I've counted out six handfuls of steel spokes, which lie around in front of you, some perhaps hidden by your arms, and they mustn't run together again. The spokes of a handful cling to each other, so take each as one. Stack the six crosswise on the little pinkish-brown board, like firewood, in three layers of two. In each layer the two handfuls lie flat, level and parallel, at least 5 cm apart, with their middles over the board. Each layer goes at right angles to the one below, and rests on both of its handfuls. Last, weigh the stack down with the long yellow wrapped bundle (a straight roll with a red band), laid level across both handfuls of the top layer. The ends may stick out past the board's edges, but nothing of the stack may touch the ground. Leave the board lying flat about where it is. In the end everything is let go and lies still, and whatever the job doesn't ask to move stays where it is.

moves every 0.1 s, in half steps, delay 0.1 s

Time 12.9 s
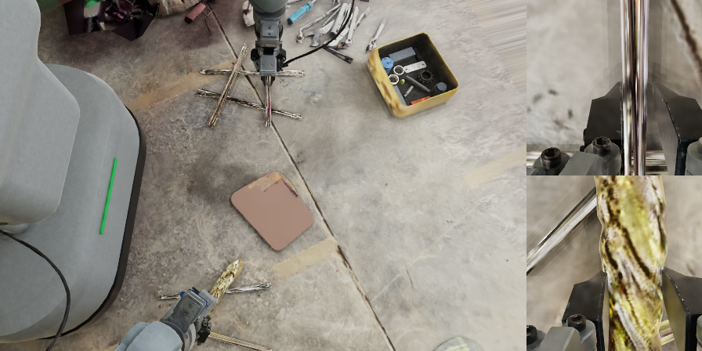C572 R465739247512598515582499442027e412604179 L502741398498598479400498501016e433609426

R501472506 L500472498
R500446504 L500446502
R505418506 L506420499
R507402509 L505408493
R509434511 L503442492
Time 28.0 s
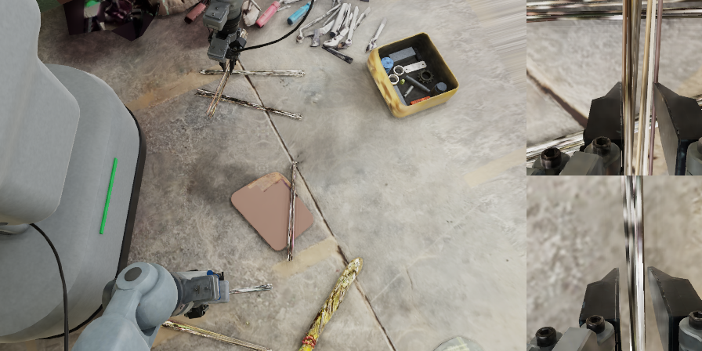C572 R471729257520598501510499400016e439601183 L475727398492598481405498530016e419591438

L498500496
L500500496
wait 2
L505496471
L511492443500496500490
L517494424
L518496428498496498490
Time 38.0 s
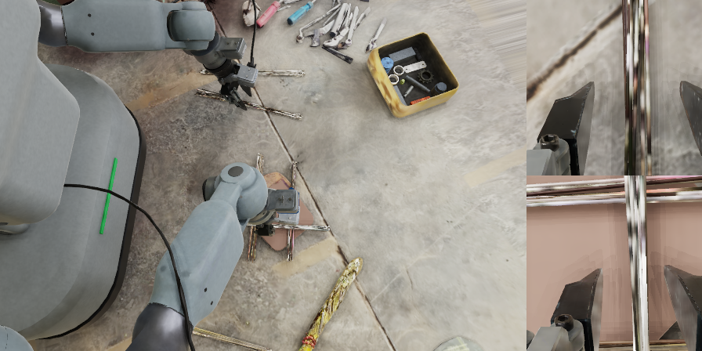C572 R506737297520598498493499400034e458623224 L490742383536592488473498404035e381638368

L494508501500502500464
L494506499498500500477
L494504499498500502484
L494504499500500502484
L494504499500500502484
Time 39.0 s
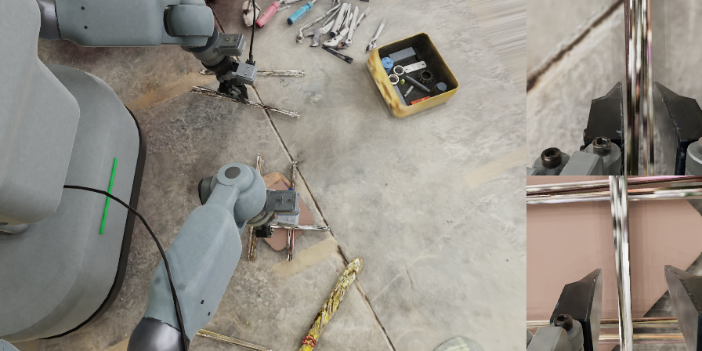C572 R505727291520598497492499400034e457621218 L488733379533594489471499404016e379637368

R502478498e493500491 L520470482495496494490e502502476
R497496510e494508505 L507492513
R498500504 L506494503
L506494503
L504496504
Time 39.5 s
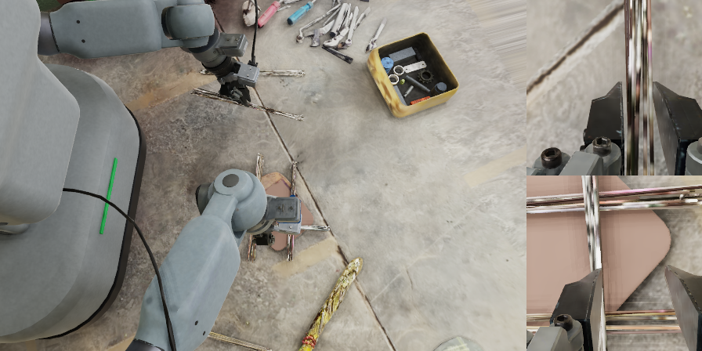C572 R506724291520598498492500400034e456619213 L490729377535593488473498404016e379638360

L504496502
L504496500
L504498500
hold
hold
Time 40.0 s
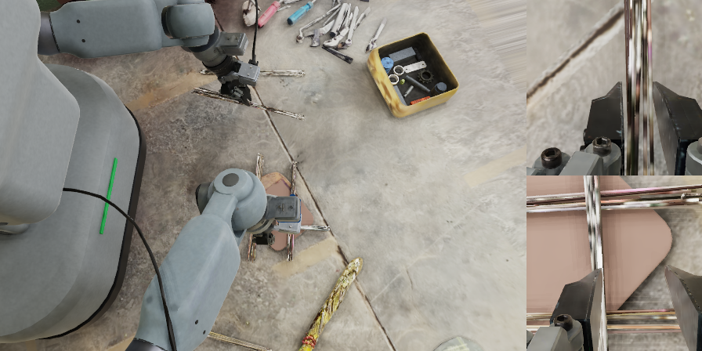C572 R506724291520598498492500400034e456618212 L491729377535593488473498404016e379638359

hold
hold
R486496477500502500516 L506488477493498493490
R472494452500504500516 L514476455485494487490
R462498439498506502510 L513476445483488487490
R461502445500504502500 L513480449487482487490e465482509
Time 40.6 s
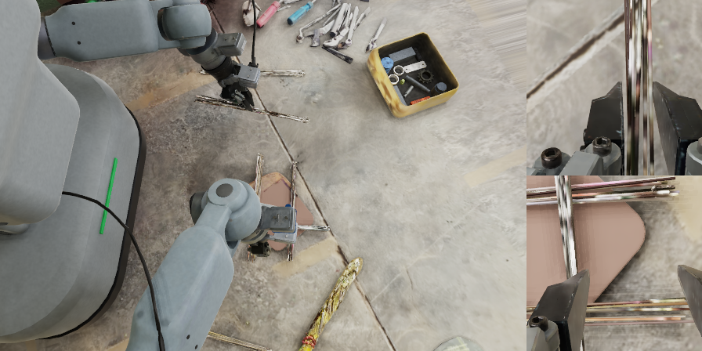C572 R502723282520598497490499401049e452617207 L494725370543588482478491403016e376637357

R459504447502504500500 L509486441487482489490e465482513
R459506441500504500500 L507492439489484491490
R457506446500504502500 L511494441489484495490
R461506449502504500500e454488458 L512494437490486497490e489494507
R461510445502504500500e452488458 L513498441494488499490e497498510
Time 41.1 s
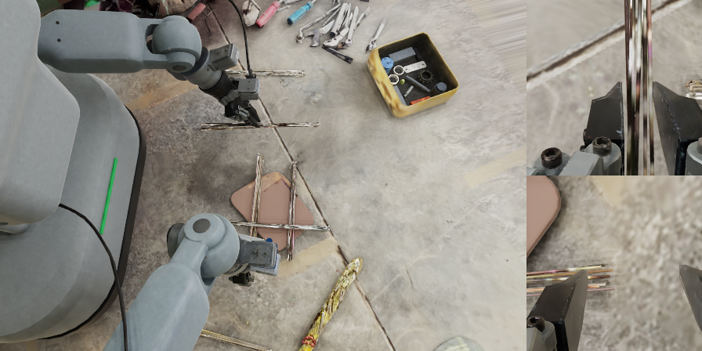C572 R493724268521598496486499401049e444613195 L499722355553582481494482402016e372635357

R457510446502506502500 L509502439496490500490
R463508445 L512504437496494504490
R463510447500504500500 L514506436496494504490e521512510
R461512445500506500500 L517508438501498506490
R459514445 L513514439503502508490
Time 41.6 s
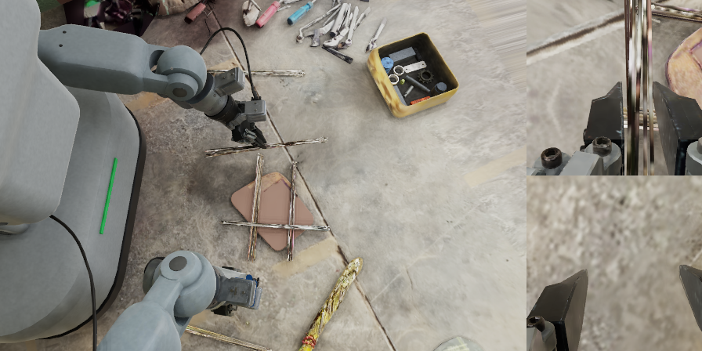C572 R484727254520598496481499402049e434608186 L502723341552584484503479402016e376636362

R461514443500504502500 L517516438505506510490
R459516445500506502500 L514518436507506511490e581520571
R461518447 L515522442513510511490
R463520451500504500500 L513522445511510511490
R475514466e473494488 L509518461507508509490e565510526
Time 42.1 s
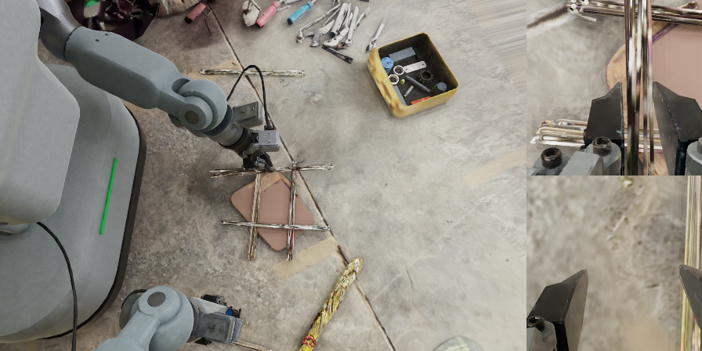C572 R476731240520598495478500402049e427603180 L505728326543589487501485401016e392641375

R482514476e477498494 L508518477511508507490e562508522
R486514479500504500500 L506522479513508507490
R486514475 L506520473511508507490
R491508485 L501512486504504504490e540500516
R495506488500502500500 L501512492506504499490e534498523
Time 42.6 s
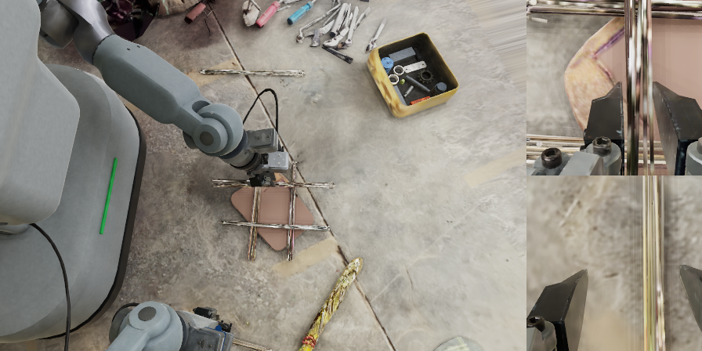C572 R472734235520598494476499403049e423602179 L507732321537592491497492400016e406643377

R495508490 L502516500510506499490
R493508491500504500500 L499514490506506501490
R493508491 L500514496506504501490
R493510493 L500514496e536494523
R495510494500502502500 L500516496e541492532
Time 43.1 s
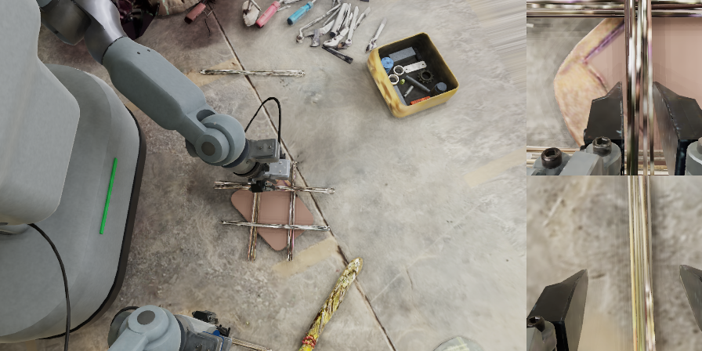C572 R471736233520598494474499403049e422602179 L507736319537593495494497400016e412643380

R496508496 L502512504
R498504500 L498506500
L498502500e509498507
R498502502 L498502500e509498509
R498502504
